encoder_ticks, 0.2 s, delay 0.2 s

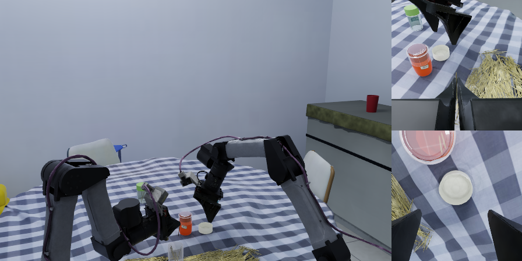R joints 30 129 116 -59 -18 -44, 408 -105 69, 9 40 -91, 97 -24 -1, 85. L joints -52 101 24 80 2 0, 260 31 119, 59 -80 6, -80 -59 -1, 1. Camera -832 165 676, 96 -17 -23, -18 -98 0
2387,3521,3363,1372,1849,1551,85,1458,3192,2316,2960,2068,2053,1

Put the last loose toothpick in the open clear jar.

2387,3521,3364,1372,1846,1551,85,1459,3183,2311,2965,2052,2047,0
